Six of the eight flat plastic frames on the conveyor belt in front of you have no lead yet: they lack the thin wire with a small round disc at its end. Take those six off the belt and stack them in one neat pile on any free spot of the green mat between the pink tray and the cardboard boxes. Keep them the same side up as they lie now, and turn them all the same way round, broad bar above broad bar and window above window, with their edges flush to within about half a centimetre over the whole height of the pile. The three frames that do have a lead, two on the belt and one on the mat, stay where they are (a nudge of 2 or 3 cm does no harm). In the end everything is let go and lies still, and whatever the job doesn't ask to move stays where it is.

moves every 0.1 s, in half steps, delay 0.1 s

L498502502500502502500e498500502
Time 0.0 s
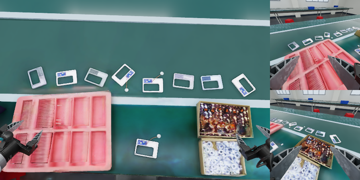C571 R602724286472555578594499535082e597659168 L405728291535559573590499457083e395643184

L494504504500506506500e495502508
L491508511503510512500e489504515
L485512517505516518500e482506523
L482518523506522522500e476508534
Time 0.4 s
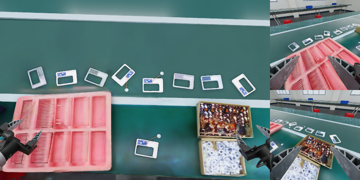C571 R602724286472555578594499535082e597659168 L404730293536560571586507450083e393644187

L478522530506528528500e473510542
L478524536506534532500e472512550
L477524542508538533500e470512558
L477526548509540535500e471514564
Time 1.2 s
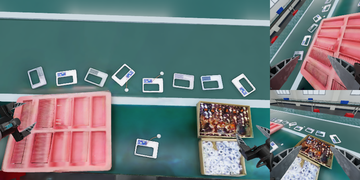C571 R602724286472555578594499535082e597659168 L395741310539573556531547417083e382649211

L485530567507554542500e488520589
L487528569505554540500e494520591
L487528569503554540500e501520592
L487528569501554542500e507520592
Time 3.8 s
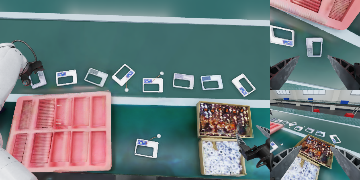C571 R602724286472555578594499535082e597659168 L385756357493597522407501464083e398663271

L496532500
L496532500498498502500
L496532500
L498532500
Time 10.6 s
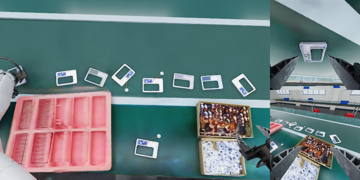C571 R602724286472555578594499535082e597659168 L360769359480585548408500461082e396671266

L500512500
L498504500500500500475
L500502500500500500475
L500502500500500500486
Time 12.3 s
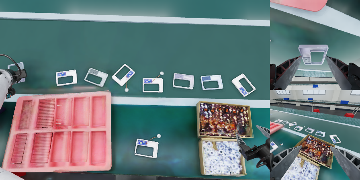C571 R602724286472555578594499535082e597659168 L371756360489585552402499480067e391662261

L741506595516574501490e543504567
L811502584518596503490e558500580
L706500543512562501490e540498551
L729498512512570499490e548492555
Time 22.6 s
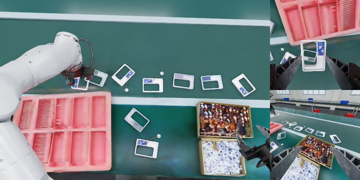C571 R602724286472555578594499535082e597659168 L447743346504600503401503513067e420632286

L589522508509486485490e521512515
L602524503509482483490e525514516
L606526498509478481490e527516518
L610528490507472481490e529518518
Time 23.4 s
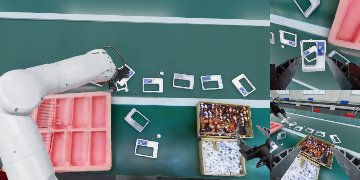C571 R602724286472555578594499535082e597659168 L485753346518596520407524472067e431638292

L567536429486458497490e535524514
L556536418484460501490e535524512
L544534409480464505490e533524510
L535530403478466508490e531524510
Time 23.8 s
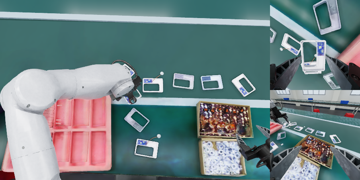C571 R602724286472555578594499535082e597659168 L496759331512598515420518442067e437643295

L525524406479470510490e529522508
L520518410481476511490e525518506
L515512423483480509490e520516505
L512508439486488507490e514512503
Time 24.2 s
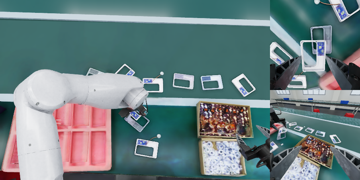C571 R602724286472555578594499535082e597659168 L499763315502600504433504426067e442646296

L505506462492494505490e508508501
L505504480e504504502
L503502490
L502500494
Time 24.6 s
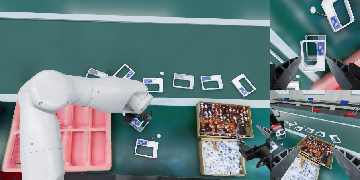C571 R602724286472555578594499535082e597659168 L499764311500600501435501424067e444647296

L502500494
L502500494
L502500496
hold
hold
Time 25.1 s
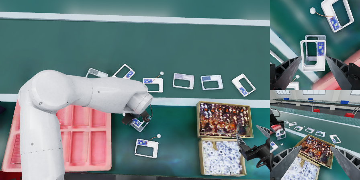C571 R602724286472555578594499535082e597659168 L500764310500600501435501424067e444648296

L505508490
L507514481498498500490
L507520479
L507522485
L503520492
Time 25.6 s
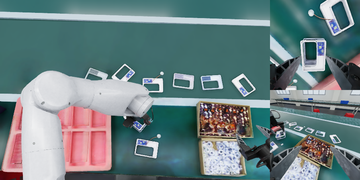C571 R602724286472555578594499535082e597659168 L501767307500600500436500424067e445650297

L500516500
L498508502500500500517
L498504502500502500517
L498482502500502500512
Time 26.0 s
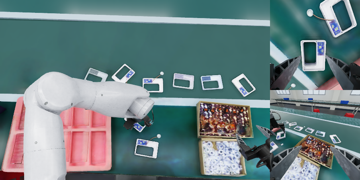C571 R602724286472555578594499535082e597659168 L501769306500600499435500424081e445650297

L498462504
L484430523500492500500
L467408542502486500500
L475438538504490498500
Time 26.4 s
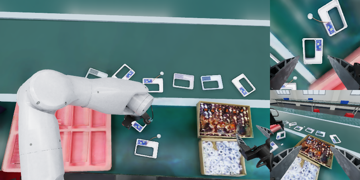C571 R602724286472555578594499535082e597659168 L498757309500600498439499421082e442645296

L493478515
hold
hold
hold
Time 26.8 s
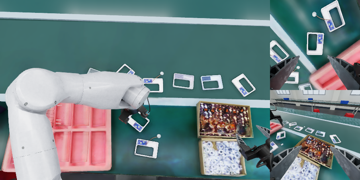C571 R602724286472555578594499535082e597659168 L497754311501600500440500420082e438642295

hold
L505498508e500502500
L518496527502502494500e498514502
L534492556505502488500e494528502
L538488579507500485500e490542503
L529486600507496485500e488554501
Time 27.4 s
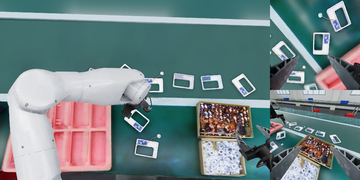C571 R602724286472555578594499535082e597659168 L502752321507600502438506422082e437646295

L508490614507492485500e486562499
L479496622507488489500e482566495
L440506621504484496500e481570491
L405520607500478500500e481570487
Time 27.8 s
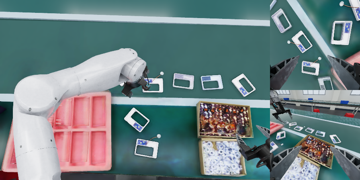C571 R602724286472555578594499535082e597659168 L499751345513599508443514419082e434658294

L372536585496474504500e479566483
L352548557493474511500e479560481
L348552531489476513500e483554481
L364550506487478511500e487546483
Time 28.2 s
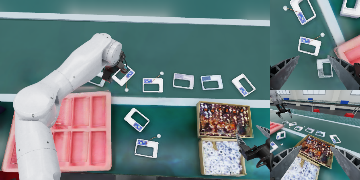C571 R602724286472555578594499535082e597659168 L471758358505600506455507411082e431670291

L391542494489482509500e489534485
L431528491492488507500e495520490
L471512494496494502500e500508498
L494504498
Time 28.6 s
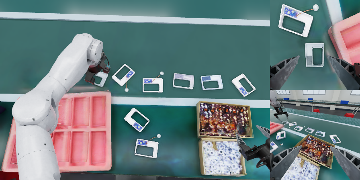C571 R602724286472555578594499535082e597659168 L456764357500600501463501407082e429675289

hold
hold
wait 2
L496512498
L492522499
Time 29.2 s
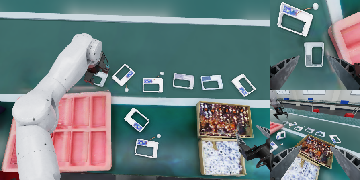C571 R602724286472555578594499535082e597659168 L455765357501600500463501407082e429676289

L490526499498498502500
L492528501
L498530502
L498524498
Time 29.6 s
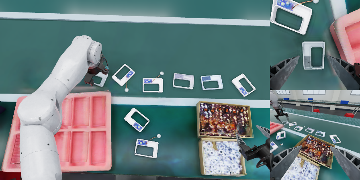C571 R602724286472555578594499535082e597659168 L454770357500600500464500407082e432677289

L498512498500500500475
L496506500500502500475
L498502502500500500485
L498502500500500502491
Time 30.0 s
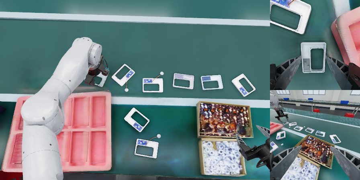C571 R602724286472555578594499535082e597659168 L454772357500600499464499407067e432678289

L498482500502500502491
L500462500502500502491
L515428487500516500490
L534406471500534500490
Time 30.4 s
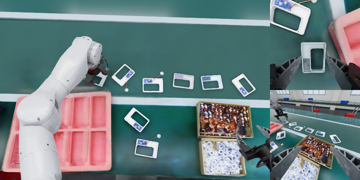C571 R602724286472555578594499535082e597659168 L455765355500600498460498408067e428675289

L549406456502540500490
L556416444502540500490e453442493
L534454466502572500490e474448500
L506482494504602500490
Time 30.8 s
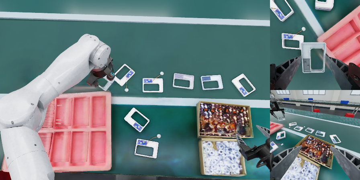C571 R602724286472555578594499535082e597659168 L466750346501600499428500431067e420667288

L492498501502608502490
L496498500500608502490
L498498500500608500490
L498498500500608500490
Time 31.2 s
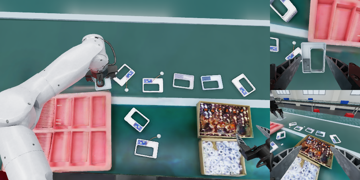C571 R602724286472555578594499535082e597659168 L465750347500600500400500506067e419661288

L496500498500606500490e540374525
L488496499500614504490
L480494495499636508490e560380522
L471494486495660510490e567388517
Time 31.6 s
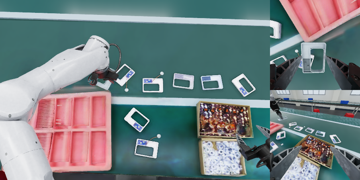C571 R602724286472555578594499535082e597659168 L469750349504600505415501553067e423650291

L466494474491634513490e555410512
L455494461485604517490e543430507
L449494460483570519490e528452504
L462494477489532515490e514474501
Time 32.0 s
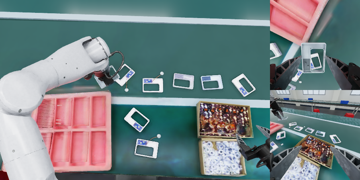C571 R602724286472555578594499535082e597659168 L466750347502600500456501590067e428641292

L488496499498506504490
hold
hold
hold
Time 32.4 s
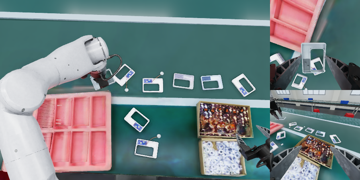C571 R602724286472555578594499535082e597659168 L465750346500600499458501591067e432639293

hold
L524504492502516502490e512496503
L583516462506552504490e545488511
L656534409506594506490e585480516
L686546350502622504490e613478514
L669550309494626502490e621480505
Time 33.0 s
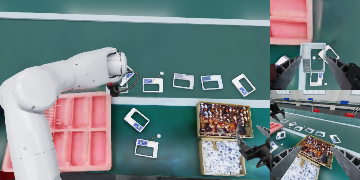C571 R602724286472555578594499535082e597659168 L491755331499600505516495599067e443636294

L614544305490608503490e606484498
L560530359490572501490e572488495
L516512437494530502490e530494496
L499502488
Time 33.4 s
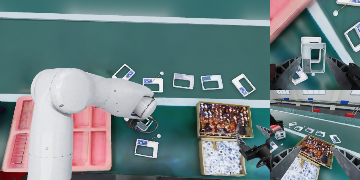C571 R602724286472555578594499535082e597659168 L506762304500600500564500577067e458634295

hold
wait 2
L490506505
L483510509500498498490
L483510509
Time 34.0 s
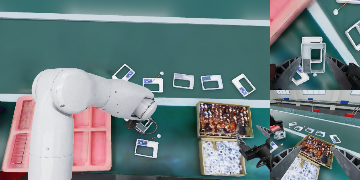C571 R602724286472555578594499535082e597659168 L505762305500600500564500577067e458634295

L484514507
L486520507
L490520505
L496514502
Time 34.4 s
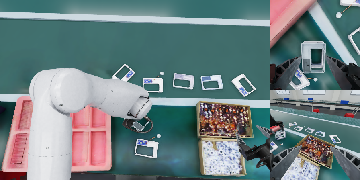C571 R602724286472555578594499535082e597659168 L502765306500600500563500577067e457636295

L500508500500500500517
L500504500500500500517
L500484500500500500512
L500462502
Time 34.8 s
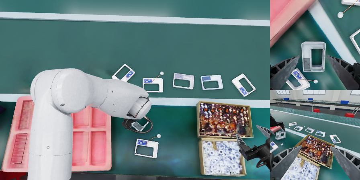C571 R602724286472555578594499535082e597659168 L502765306500600500564500577082e456634295

L476430504
L452408503
L428410507
L416420508
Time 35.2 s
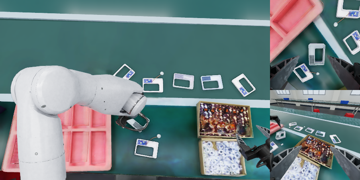C571 R602724286472555578594499535082e597659168 L494750306500600500564500577082e448623290

L406428507
L404430507
L404432505
L404432505
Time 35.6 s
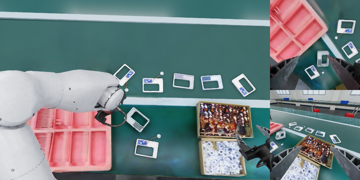C571 R602724286472555578594499535082e597659168 L474736307500600499564501577082e433610280

L404430507
L406432507
L406432507
L406432507
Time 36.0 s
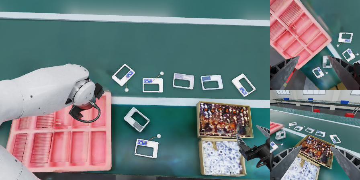C571 R602724286472555578594499535082e597659168 L455722307500600499564501577082e420602265

L406432509
L406432509
L405432511
L407432511
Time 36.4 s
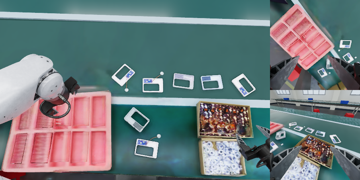C571 R602724286472555578594499535082e597659168 L436709308500600499564501576082e411599251

L444458508
L482484507
L498500500
hold
